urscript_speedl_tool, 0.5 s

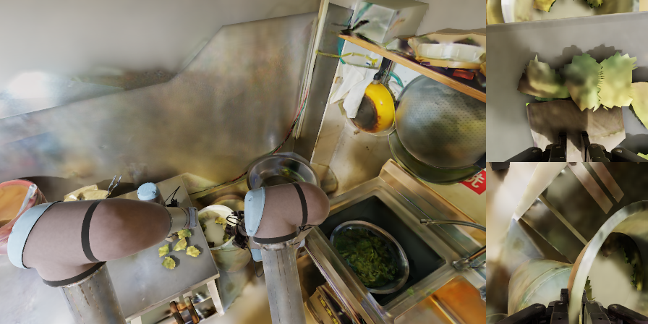R -68 1122 553, -40 90 18, -82 -44 37, 14. L -362 1000 527, -1 100 0, 36 1 -93, 18. Camera 1018, -1 72 70, 100 1 0

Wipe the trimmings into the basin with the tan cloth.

speedl(in_tool([0.000, 0.000, 0.000, 0.00, 0.00, 0.00]), a=5) # right
rq_move(255) # right
speedl(in_tool([0.059, -0.002, 0.000, -0.01, -0.01, 0.03]), a=5) # left
rq_move(204) # left
